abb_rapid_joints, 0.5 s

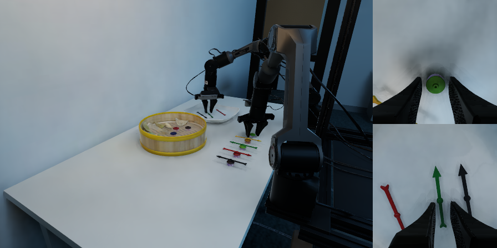R joints 13 127 -96 0 62 -118, 429 -199 28, 2 0 -100, 76 65 1, 20. L joints -64 114 -71 1 41 -17, 172 -63 18, 10 -12 -99, -76 -65 0, 34. Camera -8 784 399, 46 -80 -38, -87 -50 0
T_ROB_R: MoveAbsJ [12.6,126.7,-95.6,-0.5,61.6,-117.5], vmax, fine, tool0;
T_ROB_R: g_MoveTo 20.1;
T_ROB_L: MoveAbsJ [-64.4,114.3,-71.3,1.2,40.8,-16.8], vmax, fine, tool0;
T_ROB_L: g_MoveTo 34.5;

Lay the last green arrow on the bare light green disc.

T_ROB_R: MoveAbsJ [12.7,127.3,-94.8,-0.6,60.9,-117.5], vmax, fine, tool0;
T_ROB_R: g_MoveTo 21.1;
T_ROB_L: MoveAbsJ [-64.5,114.3,-71.3,1.2,40.8,-16.8], vmax, fine, tool0;
T_ROB_L: g_MoveTo 34.3;
